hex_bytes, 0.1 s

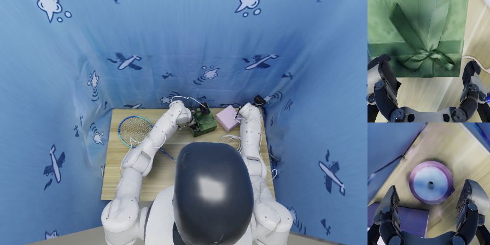R 416 1206 549, 28 88 38, 68 10 -72, 94. L 63 1127 463, 40 91 15, 34 0 -94, 103. Camera 1244, -1 92 38, 100 1 0

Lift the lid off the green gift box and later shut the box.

7FB8048098008008003607FC80580A800800800223
